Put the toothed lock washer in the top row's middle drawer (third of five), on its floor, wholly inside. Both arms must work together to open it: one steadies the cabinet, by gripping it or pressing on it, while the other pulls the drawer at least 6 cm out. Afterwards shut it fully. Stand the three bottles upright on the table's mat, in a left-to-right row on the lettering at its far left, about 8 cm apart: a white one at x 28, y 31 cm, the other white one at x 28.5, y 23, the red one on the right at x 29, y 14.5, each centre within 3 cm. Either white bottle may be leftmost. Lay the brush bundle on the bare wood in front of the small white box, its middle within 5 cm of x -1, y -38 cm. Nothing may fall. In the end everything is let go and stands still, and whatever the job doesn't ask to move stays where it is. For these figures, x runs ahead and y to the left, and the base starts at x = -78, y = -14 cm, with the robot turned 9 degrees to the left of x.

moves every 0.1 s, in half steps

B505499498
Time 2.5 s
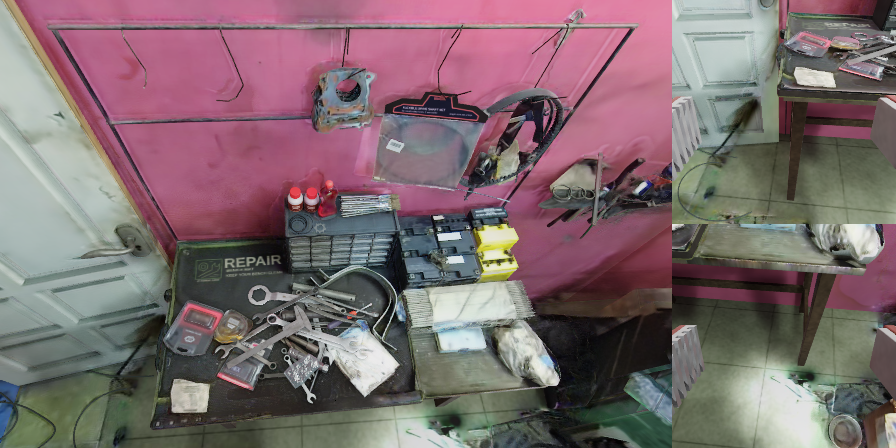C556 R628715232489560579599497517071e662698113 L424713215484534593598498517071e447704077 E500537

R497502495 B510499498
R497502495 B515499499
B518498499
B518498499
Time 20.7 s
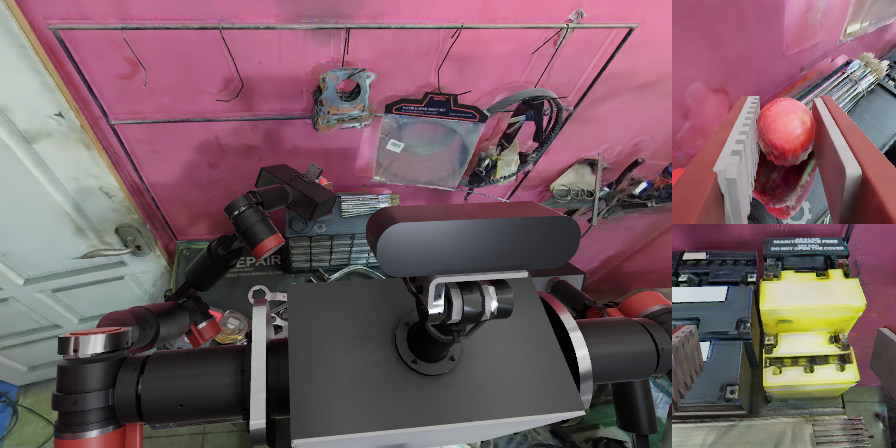C556 R628708373495560580600497508071e652690251 L506671394546558567582501443020e438687325 E500537

L407498489
L389506487e433518463
L383514485e426520451
L393544486498496500490
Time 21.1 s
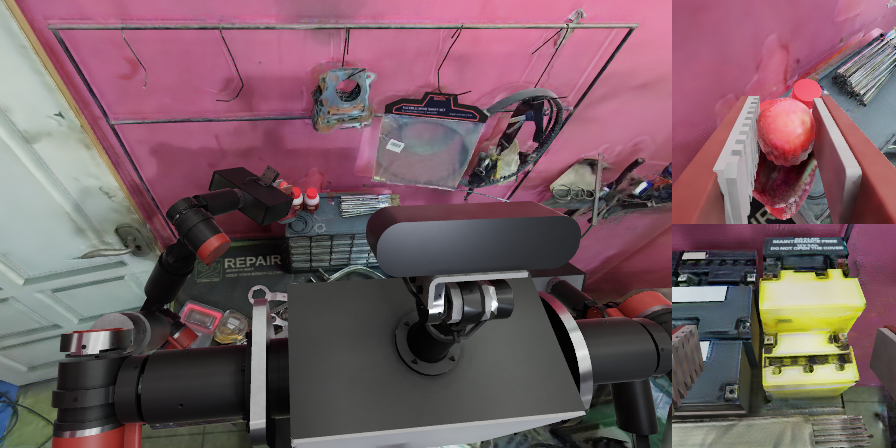C556 R628708373495560580600497508071e652690251 L481673391546557568582501443020e422692315 E500537

L403568487498494500490
L433596490498492500490
L460614494500492500490
L482624494498492500490
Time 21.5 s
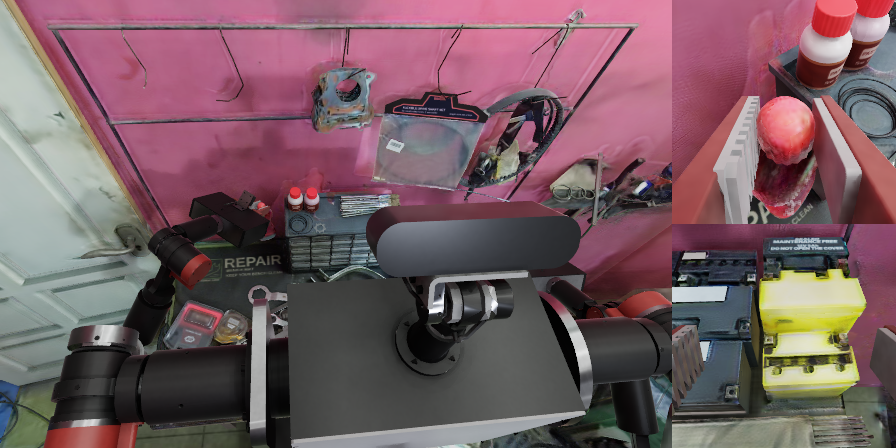C556 R628708373495560580600497508071e652690251 L469694389543557570585501447020e415700292 E500537

L492626495498490500490
L500624496498490498490
L500624496498490500490
L500606498500492500490
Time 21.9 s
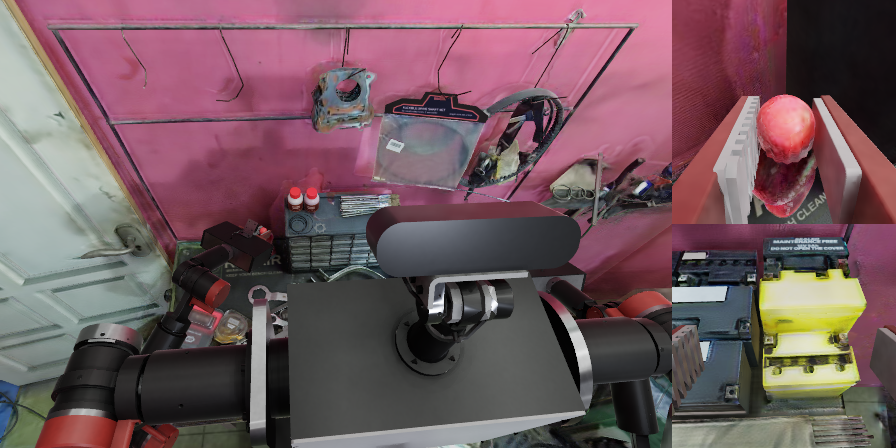C556 R628708373495560580600497508071e652690251 L468720389538558572588500453020e420704274 E500537

L500590498500494500490
L500562498
L500538498
L500516500
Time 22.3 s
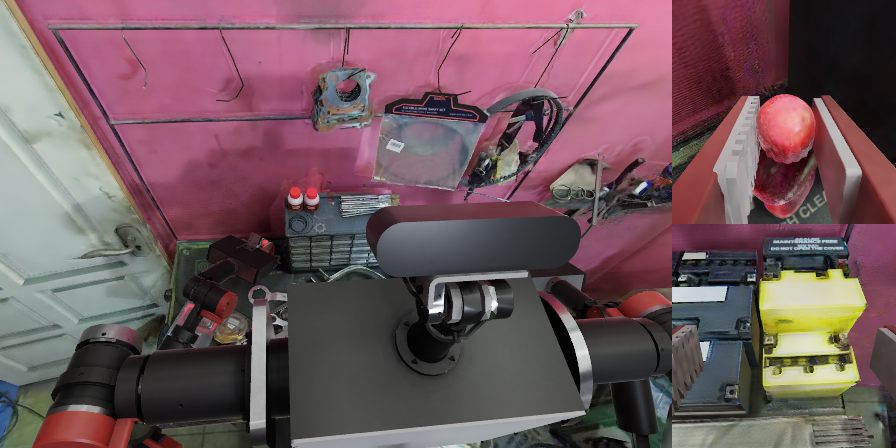C556 R628708373495560580600497508071e652690251 L468732389536558573589500455020e422704268 E500537

L500504500
hold
hold
L500500500500500500526
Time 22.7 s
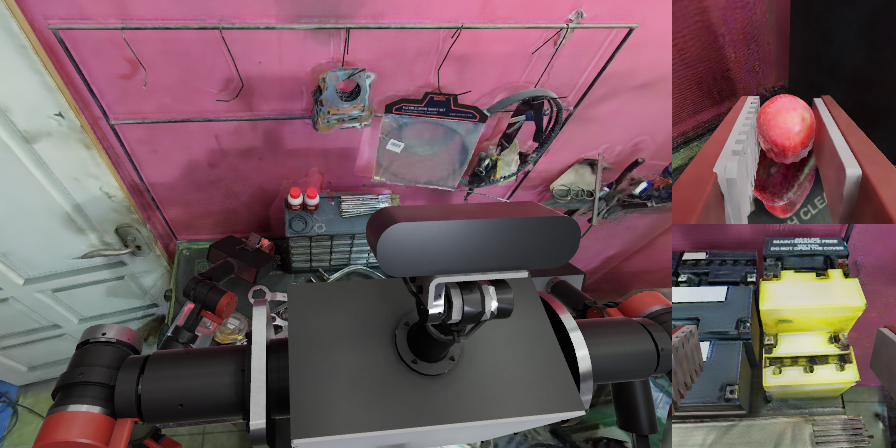C556 R628708373495560580600497508071e652690251 L468732389536558573589501455024e422704268 E500537

L500500500500500500526
L500500500500500500518
L500498500500500500506
hold
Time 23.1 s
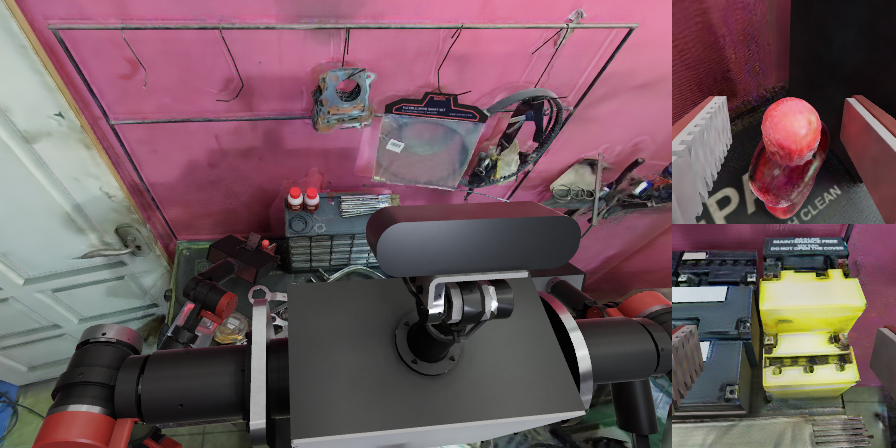C556 R628708373495560580600497508071e652690251 L468731389536558573589501455045e422704268 E500537

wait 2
L498478496
L497458494
L500420496500508500500
L506388497500514500500
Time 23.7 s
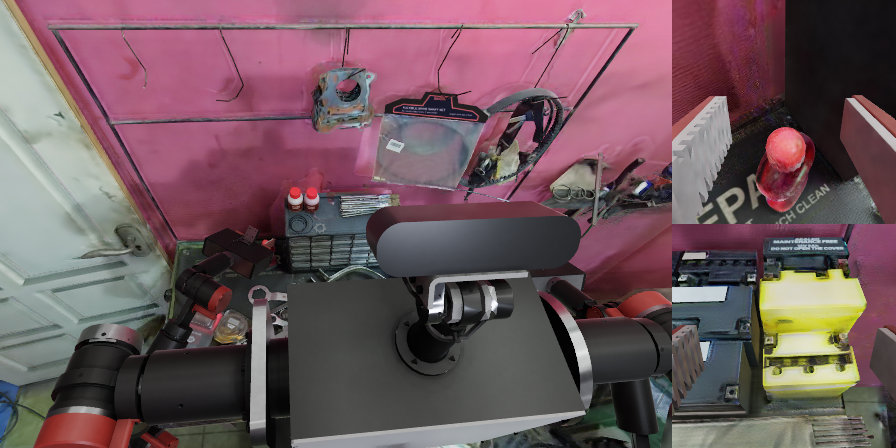C556 R628708373495560580600497508071e652690251 L468719388539558571588500452045e418703274 E500537

L519372514498530502500
L532370527498546504500
L533370533500548504500
L533376533498546504500
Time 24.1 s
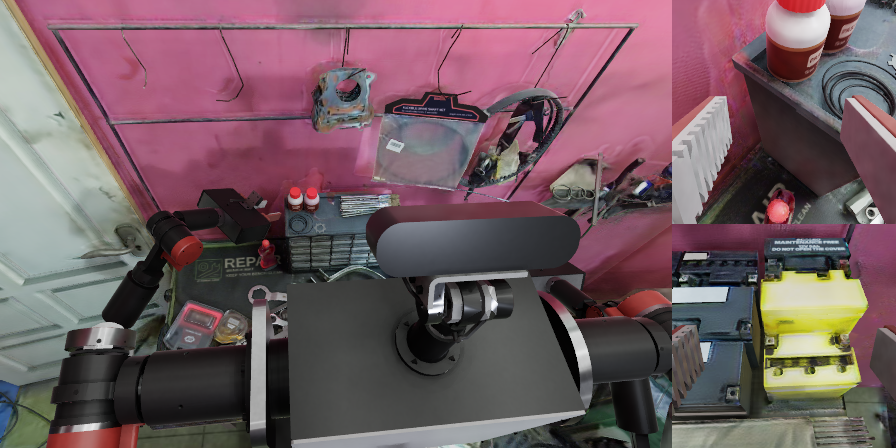C556 R627708373495560580600497509071e652690252 L475693393558561555569500427045e403691301 E500537

L522408524500532504500
L514434518500520502500
L507470507500510500500
L502488502
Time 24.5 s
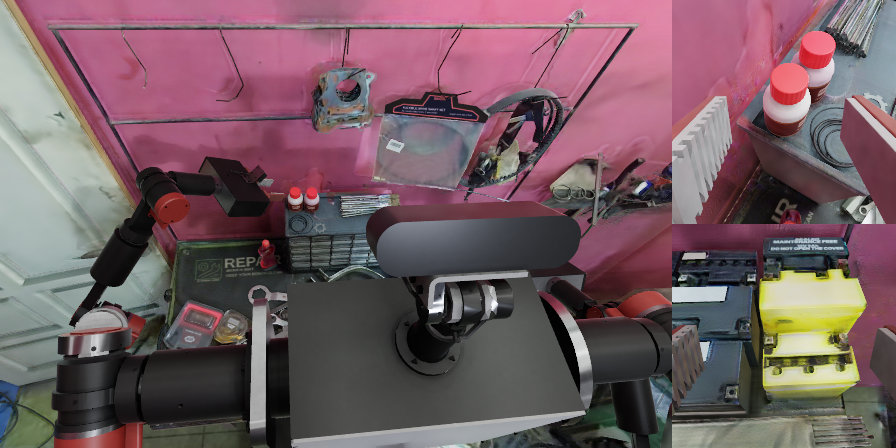C556 R628708373495560580600497508071e652690251 L477682396564561547559500419045e399681316 E500537

hold
hold
hold
L515512509
L530526519
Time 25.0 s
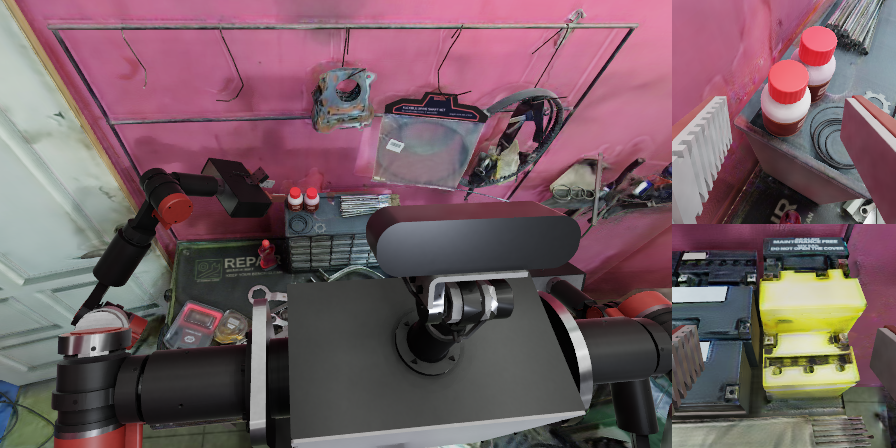C556 R628708373495560580600497508071e652690251 L479684397564562547559501419045e401682316 E500537

L549540531
L560550540
L545536529500502500495
L525518514500502500495
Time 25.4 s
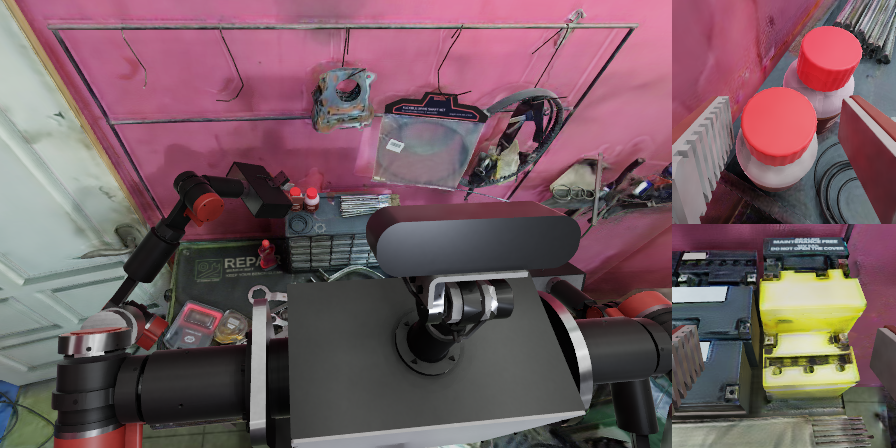C556 R628708373495560580600497508071e652690251 L489693403564562546558500419042e409685319 E500537

L509506507500500500471
L504500502500498500472
L502500500500500500482
L500500500500500500488
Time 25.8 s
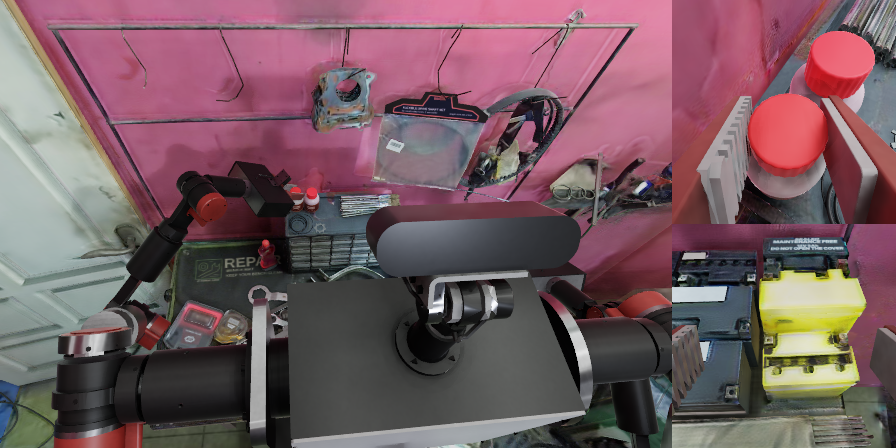C556 R628708373495560580600497508071e652690251 L490693404564562546558501419026e410685319 E500537

L500498500500500500488
L500498500500500500488
L498484498
L495468493
L491462491
L489464489
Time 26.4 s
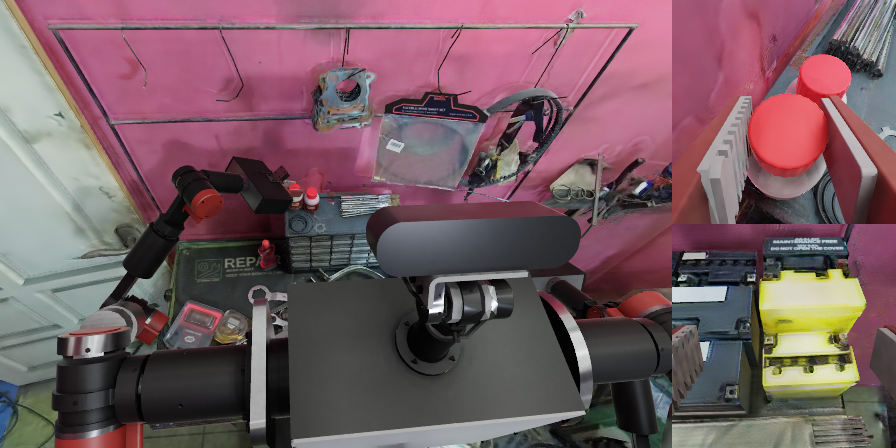C556 R628708373495560580600497508071e652690251 L489688403564562546558500419026e409683321 E500537

L493480493
L498494498
hold
hold
L484498494
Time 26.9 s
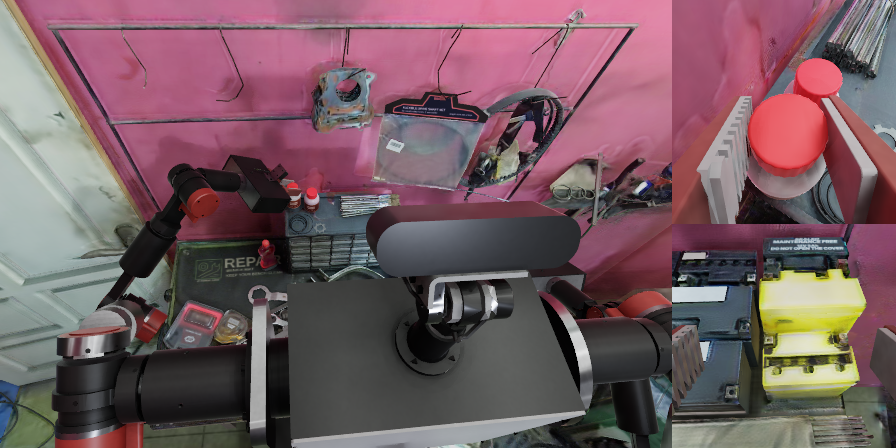C556 R628708373495560580600497508071e652690251 L488686402564562546558501419026e407682320 E500537

L469498487
L438500476
L413500468
L397510462498496500490
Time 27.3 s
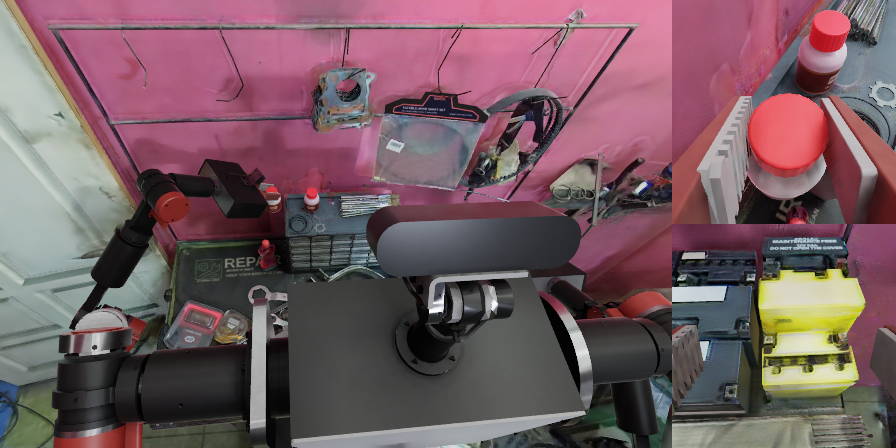C556 R628708373495560580600497508071e652690251 L473686396564562546559500419026e398682312 E500537

L389520459498494500490
L395546462500490500490
L405568463500484500490
L432594471498478500490
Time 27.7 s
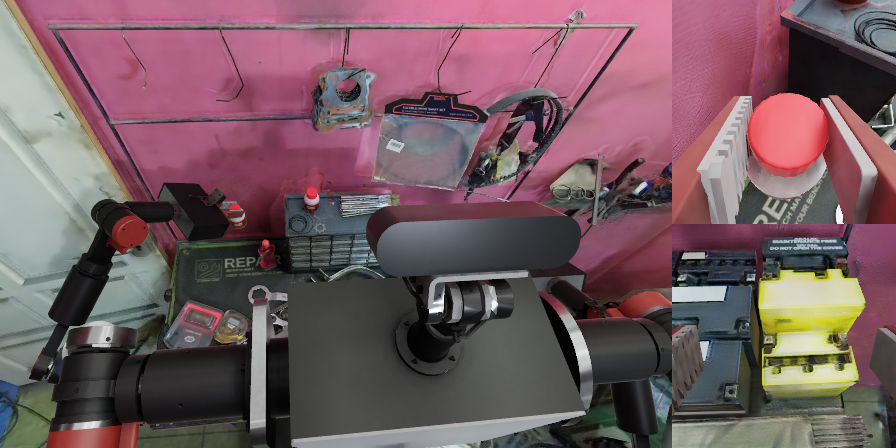C556 R628708373495560580600497508071e652690251 L454694390560561551564501424026e388684294 E500537

L452610479498474500490
L475620488498472500490
L491624493498472500490
L500624496500472500490
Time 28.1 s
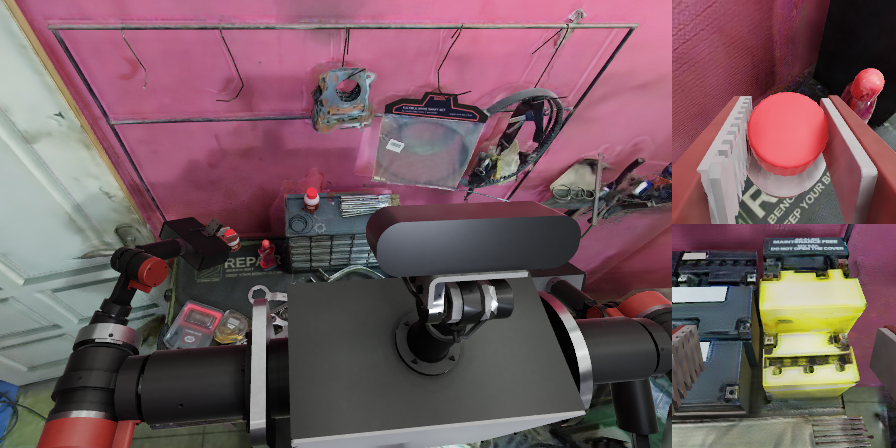C556 R628708373495560580600497508071e652690251 L447721387547562563580501440026e401696274 E500537

L500622498500470500490
L500606496498476500490
L502590496500480500490e560516466
L502562498500488500490
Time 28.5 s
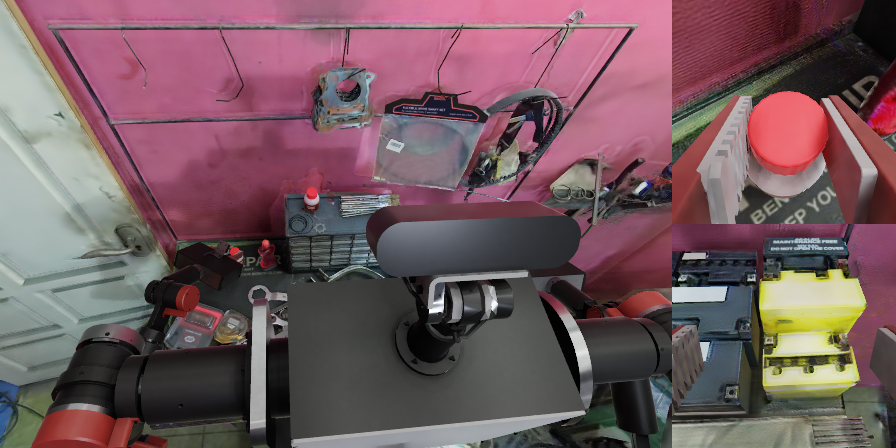C556 R628708373495560580600497508071e652690251 L446741387536562570589501454026e415702264 E500537

L502536498
L500514500
hold
hold
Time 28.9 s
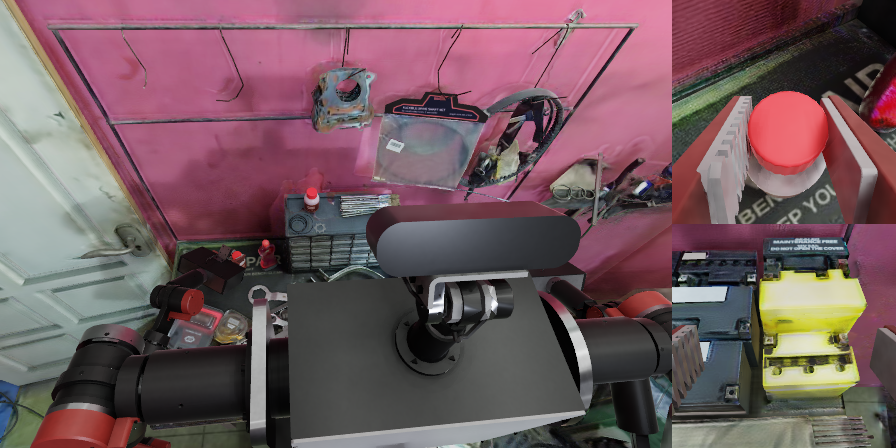C556 R628708373495560580600497508071e652690252 L447746387535562570589501455026e417702263 E500537

hold
R487498507496494496500 L500500500500500500520
R477494512491488489500 L500500500500500500520
R455486526484476480500 L498484498500500500513
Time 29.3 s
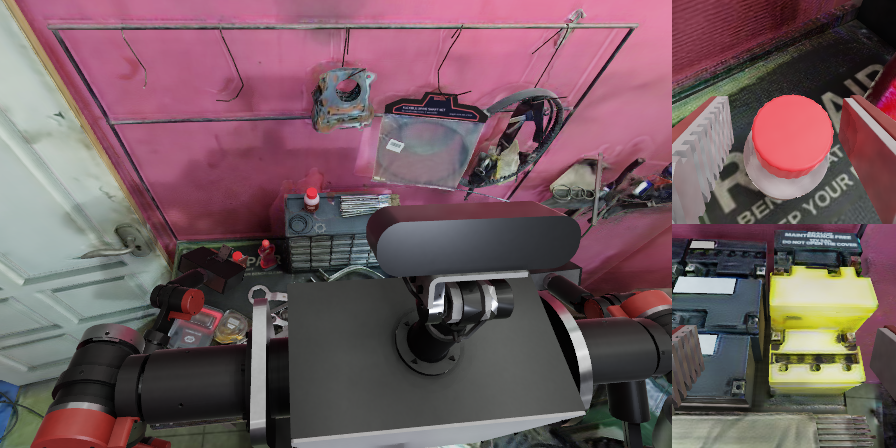C556 R624708374493566575598492516071e652694264 L448745387535562570589501455045e417702263 E500537

R438480536476466474500 L496468496
R424474543475460468500 L503436492
R415470544475456466500 L507412491
R404470541477454468500 L536404499500504500500
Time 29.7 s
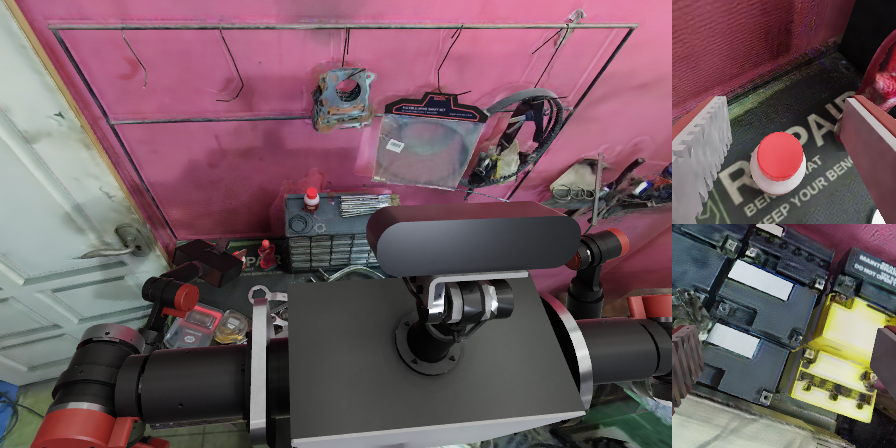C556 R607704382490581558584476548071e644700310 L449731385536562570589500454045e417702265 E500537

R396470538479454468500 L565406510500508500500
R386472531481452468500 L577408515500508500500
R379474526483450470500 L579408516502506500500
R376476518486450475500 L579408516502506500500
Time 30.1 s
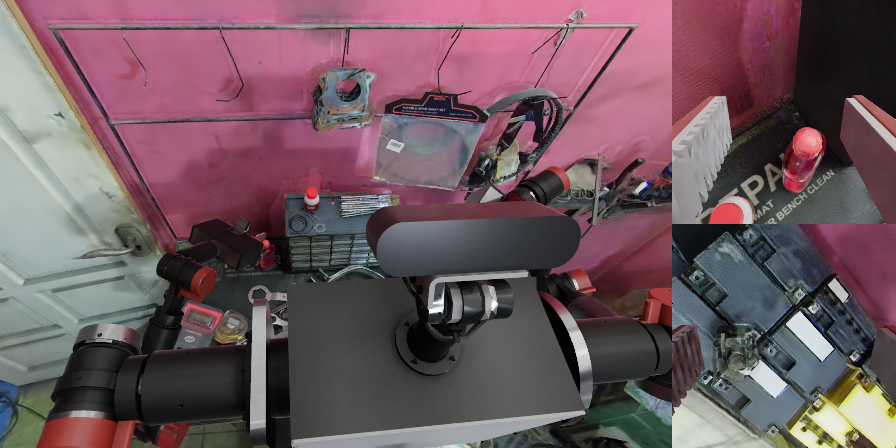C556 R582699388492591542554469578071e626688340 L465712388539562568587500450045e424704279 E500537

R372478510488452479500 L579408516500508500500e537494596
R371480505490452481500 L581408518500508500500e538486604
R371480505492452481500 L581408518502506500500
R371482503492452481500 L575414515502506500500
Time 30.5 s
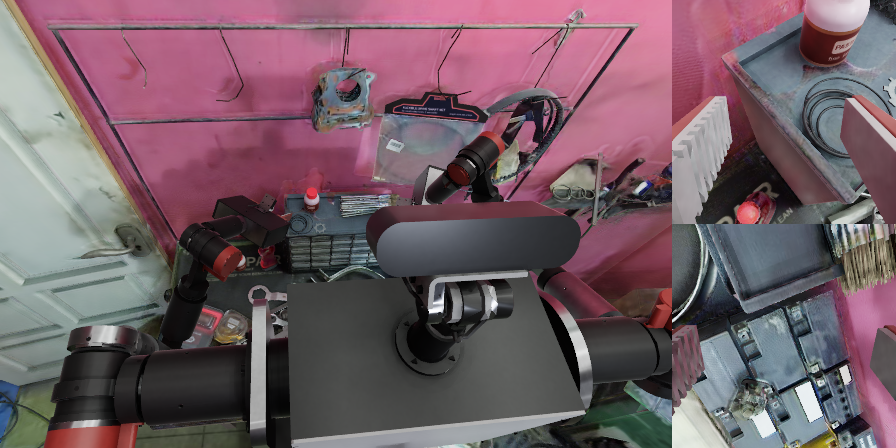C556 R556696389493595531518470594071e606676350 L482694391542562566584500446045e433701299 E500537

R371482503492452481500 L569420515500506500500
R384484517492458483500e401432504 L549442511
R395484530493464485500e406430497 L531460507502504500500
R434490534497480492500 L514482503
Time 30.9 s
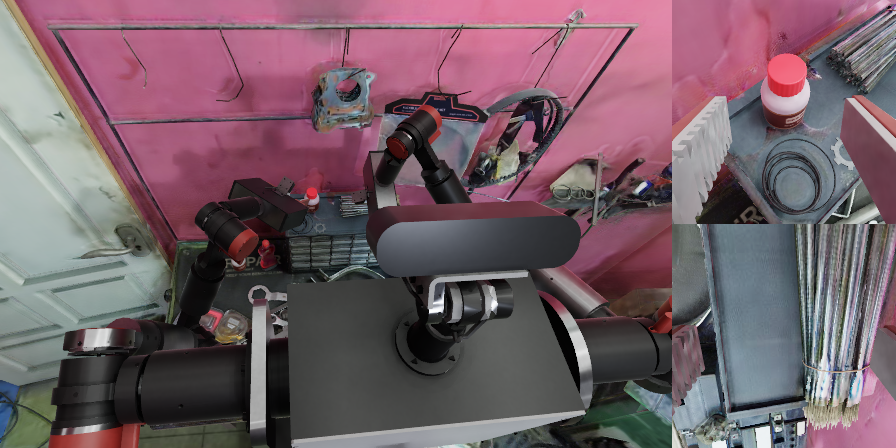C556 R533693393496597524487475596071e588662353 L490683393544562565582501443045e441696311 E500537

R472496537500494498500 L504494502
R494500523
R498498504
hold
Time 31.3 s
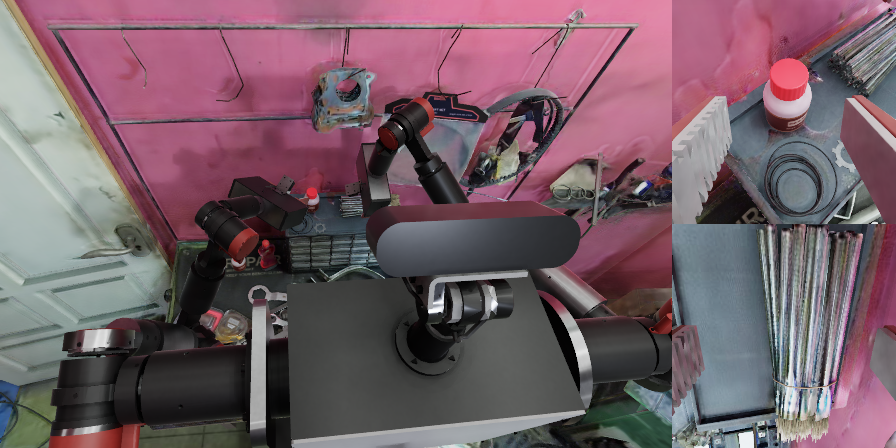C556 R531693398496597525486475596071e585659352 L490682393544562565583501444045e441696312 E500537

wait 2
R499514512500498500500 L513512515
R498530524498496500500 L525524529
R497550526 L536538544
R497562526500498500500e492526477 L545548557
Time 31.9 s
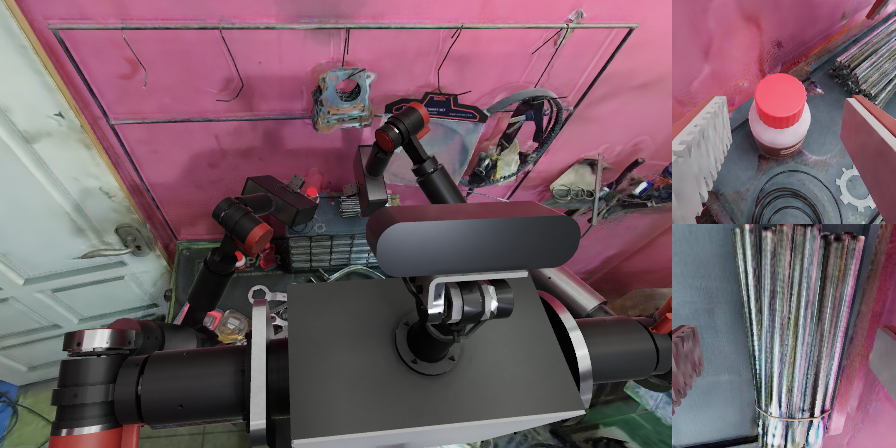C556 R530698401495597524484475596071e585660352 L496687399544562565582500443045e442696311 E500537

R498548516e488524475 L532536543500500500495
R498530504 L516520524500500500495
R500512502500500500470 L507508509500500500471
R500502500500500500470 L502502502500500500472
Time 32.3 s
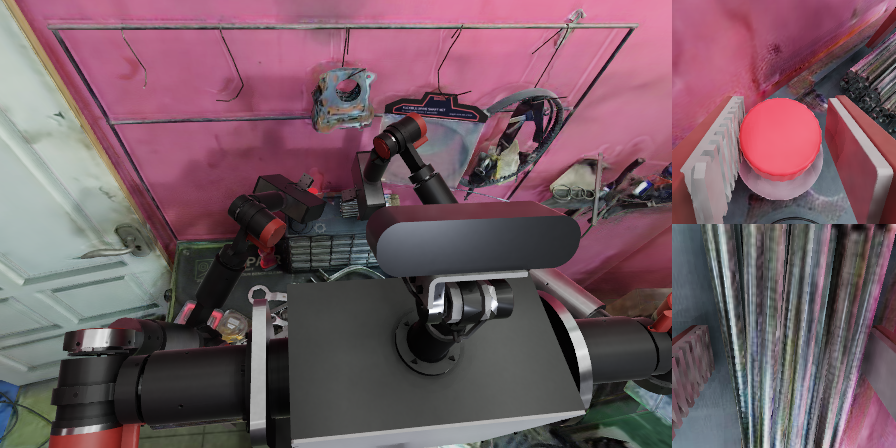C556 R529705404495597524483475595059e584664349 L500693405544562564582500443029e444696312 E500537

R500500500500500500479 L500500500500500500482
R500500500500500500485 L500500500500500500488
R500500500500500500485 L500500500500500500488
R500500500500500500485 L500500500500500500488
R501486494 L498484498
R501472486 L494466495
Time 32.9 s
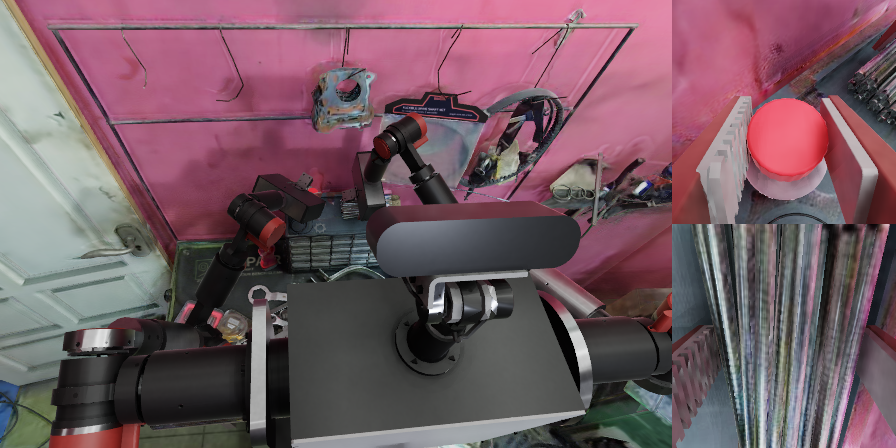C556 R530705403495597524483476596057e584664349 L500693405544563564582501443027e444696312 E500537

R502466484 L491462491
R500466484e479496486 L489464487
R499480492e481500486 L495480491
R498494496 L500494500
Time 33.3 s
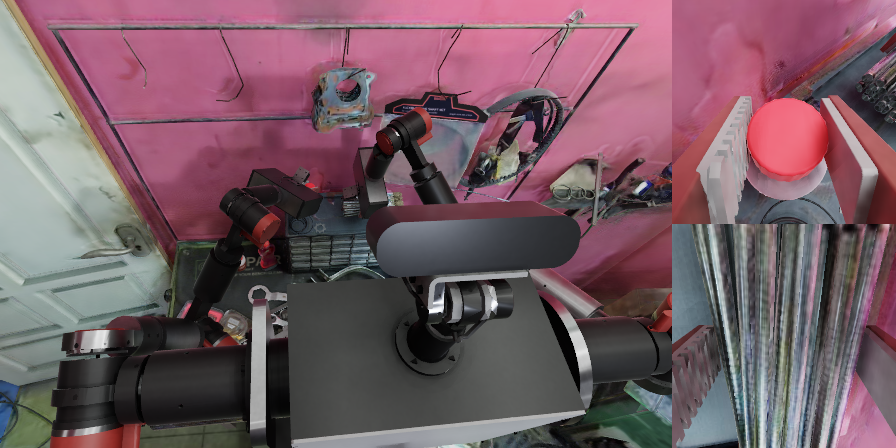C556 R530699400495597524483475595057e582663347 L498686403544562565582501443027e445694315 E500537

R500500500
hold
hold
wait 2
R506494482 L484500496
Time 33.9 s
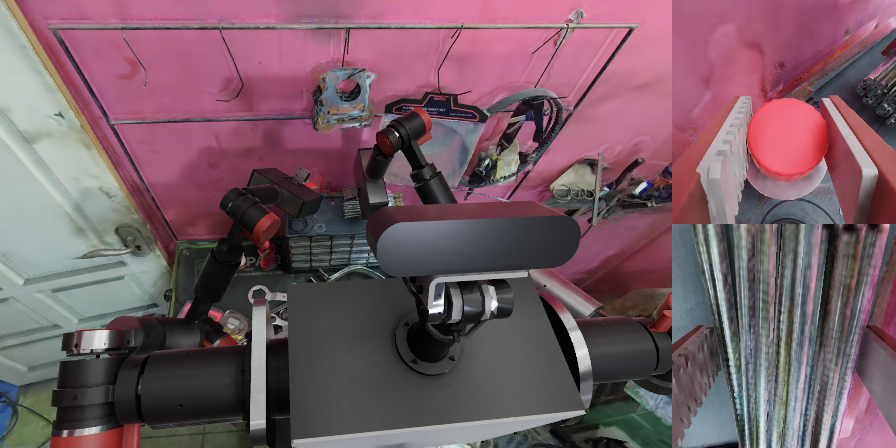C556 R530699399495597524483476595057e582664347 L498686403544562565582500443027e444694315 E500537

R509492465 L469498491
R536492439 L439500486
R562492420 L420500480
R594502427e540568466 L402500474
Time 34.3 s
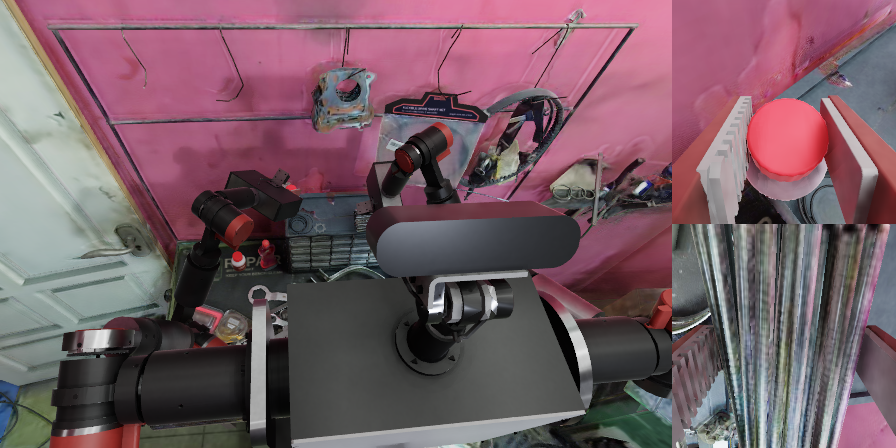C556 R540697386495597524482475595057e587673343 L484685399544562565582500443027e436695312 E500537

R613510439e555568469 L390500473
R617516437 L386500473
R611520435 L388500471
R600532423 L388504471
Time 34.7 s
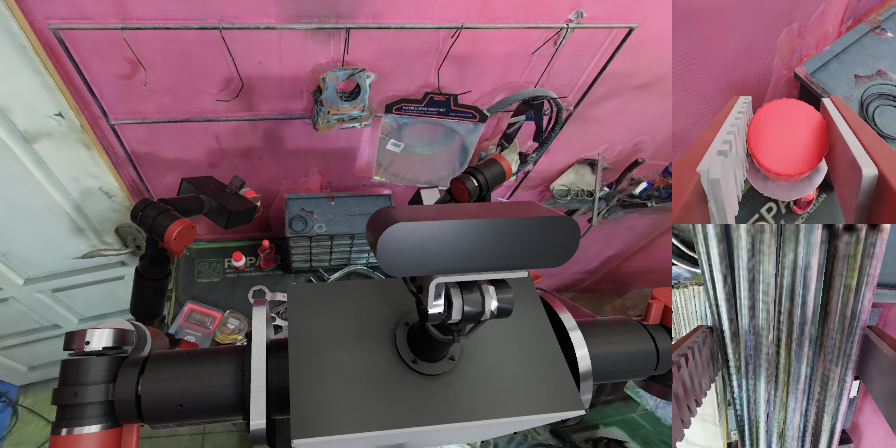C556 R564701372495597524483475595057e600687336 L461685394544562564582500443026e420696305 E500537

R591542414 L388506473
R577552407498504500490 L390520473500498500490
R566558402 L392532471
R552564397500504500490 L408558475498494500490
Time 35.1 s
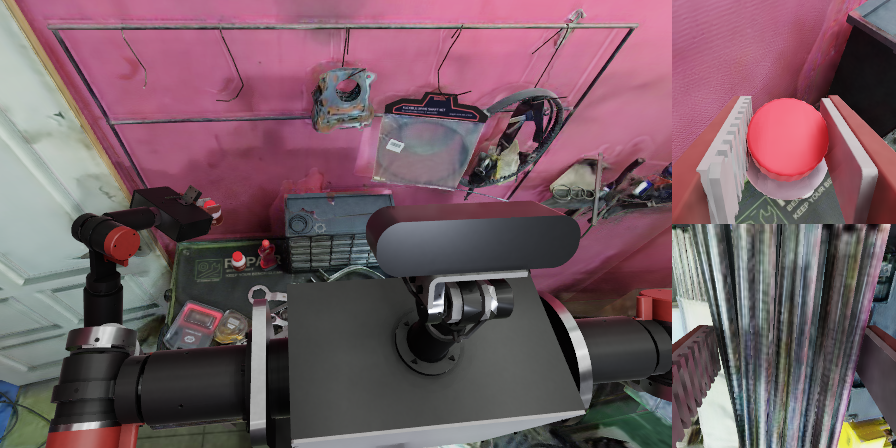C556 R579712353495597524485475596057e614699319 L437690388543562565583501444026e409697292 E500537

R547568394 L420578480498492500490
R545570394498504498490 L447598485498492500490
R545570394 L467608489500492500490
R542574398500504500490 L485614492498492498490
